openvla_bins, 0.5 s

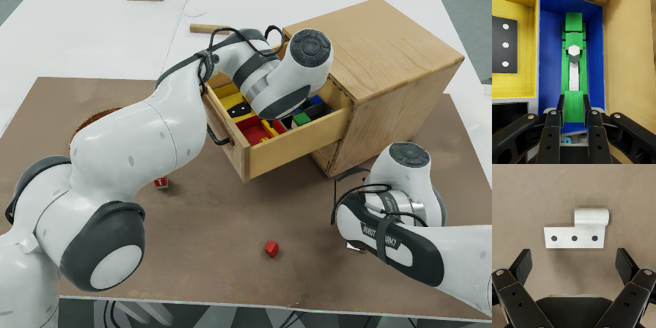R 294 173 874, 0 56 83, -27 80 -54, 87. L 150 -179 892, 12 5 99, 82 -57 -7, 25. Camera 862, 0 -57 -82

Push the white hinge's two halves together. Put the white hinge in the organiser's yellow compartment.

128 128 129 128 128 128 252 128 128 128 128 128 128 103
